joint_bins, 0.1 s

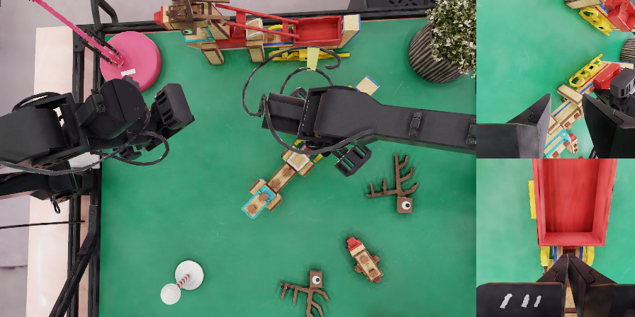R joints -13 116 92 -66 0 121, 91 -83 91, 0 2 -100, -69 -72 -1, 0. L joints 21 71 60 -45 0 -90, 106 159 209, 19 -54 -82, 31 -76 57, 28. Camera 13 -20 822, 5 13 -99, 0 -99 -13

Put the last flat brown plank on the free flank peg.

128 128 129 126 128 128 0 128 128 128 128 128 128 91
